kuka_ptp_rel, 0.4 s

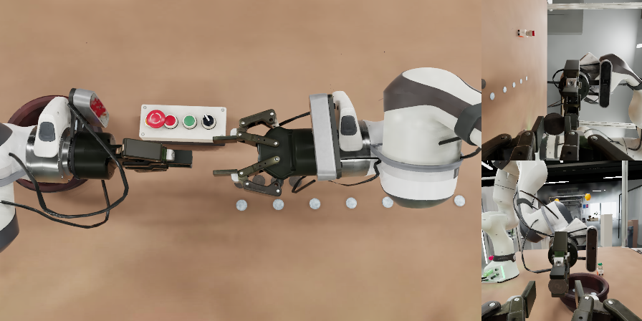R joints 23 9 1 -140 106 102 -148, 391 -90 262, -6 100 -4, 100 5 -3, 50. L joints -17 19 -25 -129 -118 120 63, 388 -34 244, -1 -100 -6, 3 -6 100, 27. Camera 267 -113 892, 18 -2 -98, 2 -100 2

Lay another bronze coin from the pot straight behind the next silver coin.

R: PTP_REL {A1 0.68, A2 0.33, A3 0.63, A4 0.63, A5 1.04, A6 1.04, A7 -0.01}
L: PTP_REL {A1 0.03, A2 -0.18, A3 -0.14, A4 -0.11, A5 -0.69, A6 0.18, A7 0.46}
L: GRIP(0.3)
